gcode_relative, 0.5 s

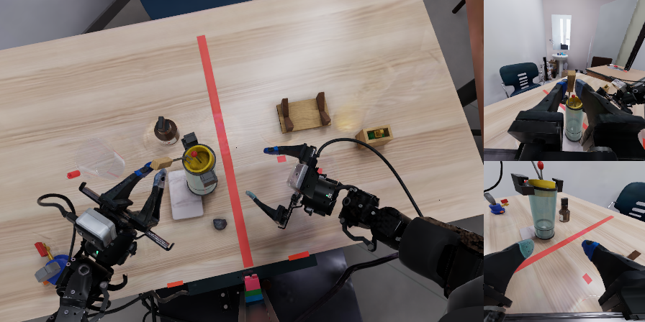R 267 -47 80, 56 80 -22, 82 -58 0, 83. L 274 114 243, 69 -69 20, -71 -70 1, 13. Camera 148 15 779, 21 -5 -98, -21 -98 1

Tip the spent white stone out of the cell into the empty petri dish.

T1 G91 G1 X0.0 Y0.0 Z0.0 A0.0 B0.0 C0.0 S83.6
T2 G91 G1 X-3.9 Y-0.6 Z-24.2 A3.7 B3.5 C-0.2 S0.0
